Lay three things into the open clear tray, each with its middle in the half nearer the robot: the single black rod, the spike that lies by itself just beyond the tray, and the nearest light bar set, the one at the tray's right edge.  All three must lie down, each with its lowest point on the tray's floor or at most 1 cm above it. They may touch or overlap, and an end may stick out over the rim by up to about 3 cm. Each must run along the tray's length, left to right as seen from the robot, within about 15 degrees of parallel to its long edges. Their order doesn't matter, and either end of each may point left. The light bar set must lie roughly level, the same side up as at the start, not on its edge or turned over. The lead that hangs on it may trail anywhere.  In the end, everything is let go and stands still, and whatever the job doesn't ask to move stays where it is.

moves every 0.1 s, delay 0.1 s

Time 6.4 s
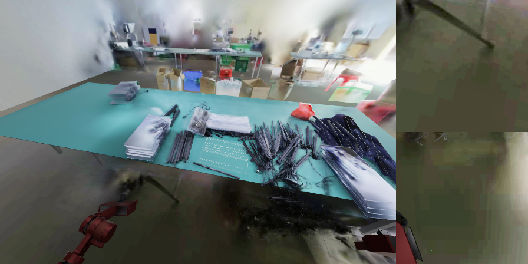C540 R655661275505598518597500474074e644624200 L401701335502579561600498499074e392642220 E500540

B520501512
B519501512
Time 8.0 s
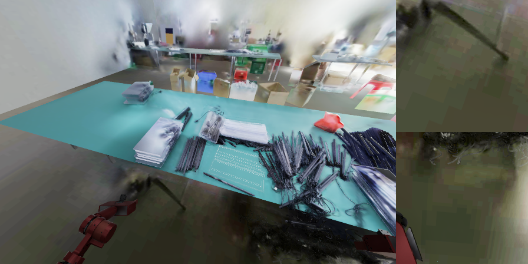C540 R655661275505598518597500474074e644624200 L401701335502579561600498499074e392642220 E500540

B520500512
B520500512
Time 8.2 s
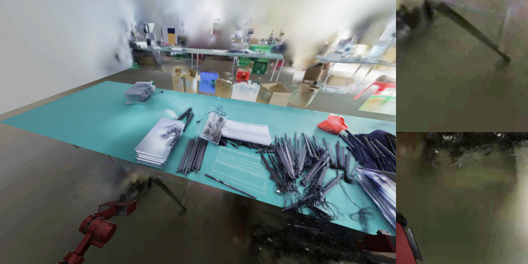C540 R655661275505598518597500474074e644624200 L401701335502579561600498499074e392642220 E500540

B519500512
B519501511
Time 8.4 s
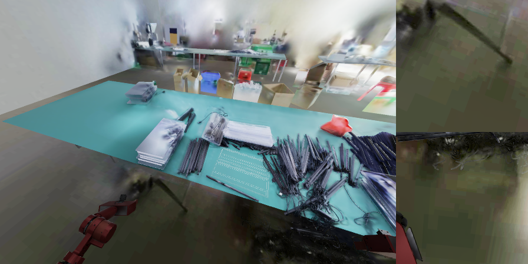C540 R655661275505598518597500474074e643624200 L401701335502579561600498499074e392642220 E500540

B519501511
B520501512
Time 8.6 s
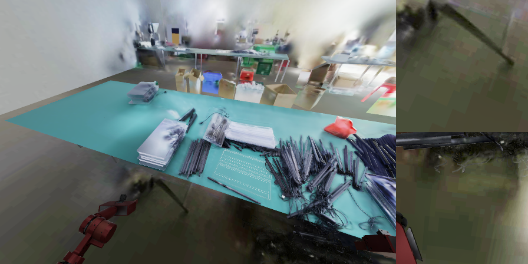C540 R655661275505598518597500474074e644624200 L401701335502579561600498499074e392642220 E500540

B520500512
B520500512
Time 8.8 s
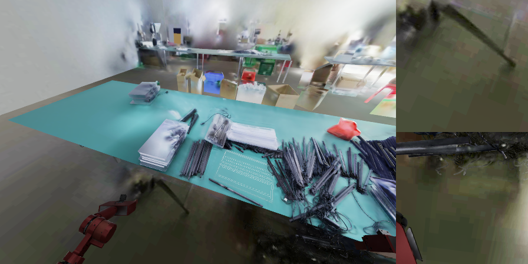C540 R655661275505598518597500474074e644624200 L401701335502579561600498499074e392642220 E500540

B520500512
B520500512
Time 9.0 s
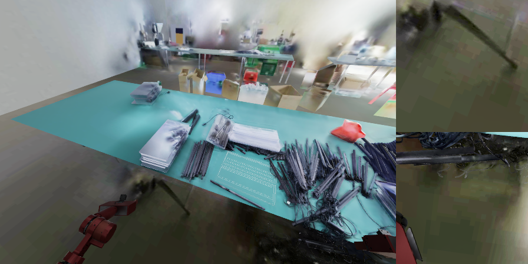C540 R655661275505598518597500474074e644624200 L401701335502579561600498499074e392642220 E500540

B519500512
B519500512
